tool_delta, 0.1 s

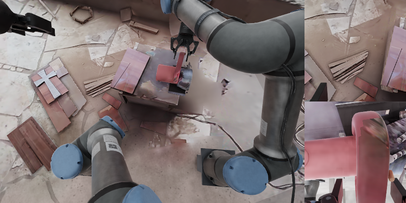R 133 649 438, -19 55 -81, 96 -6 -26, 57. L -347 345 331, 3 89 46, 100 -1 -5, 88. Camera 758, -2 95 31, 100 2 0

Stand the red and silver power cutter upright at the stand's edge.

R499501481500500500499
